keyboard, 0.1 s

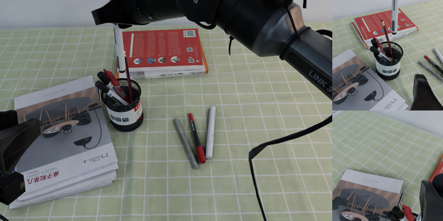R -91 262 428, -59 51 62, 77 13 63, 17. L -174 251 181, 37 42 83, 91 0 -40, 26. Camera 558, -2 78 62, 100 3 0

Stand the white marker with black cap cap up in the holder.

R> f2 x4
